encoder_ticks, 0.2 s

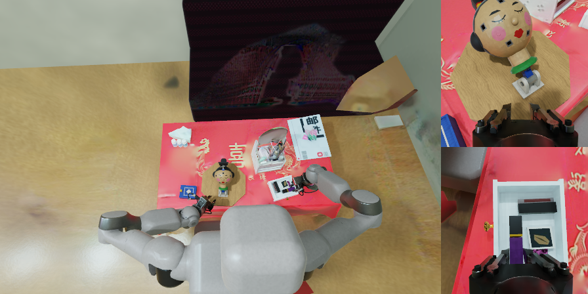R joints -1 28 -79 71 4 8 -42, 370 -411 47, -3 16 -99, 97 24 0, 22. L joints 22 -36 72 -111 -64 12 -32, 323 91 87, 46 -37 -81, -64 -77 -1, 29. Camera 37 33 1491, 41 0 -91, -3 -100 -2
2039,2370,1150,2860,2097,2142,1572,22,2303,1639,2869,790,1319,2180,1687,29

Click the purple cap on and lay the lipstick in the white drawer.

2027,2383,1148,2845,2098,2144,1582,8,2331,1679,2844,787,1300,2146,1673,28
